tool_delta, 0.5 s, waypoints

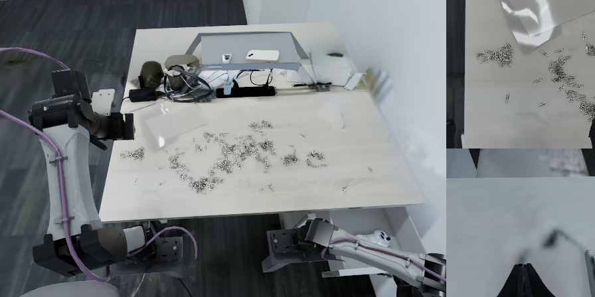R 613 966 53, -5 78 62, -100 -2 -6, 0. L -301 546 391, -2 87 49, 100 -1 5, 90. Camera 867, 0 85 52, 100 0 0

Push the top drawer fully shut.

R386486563505481500500 L500500500
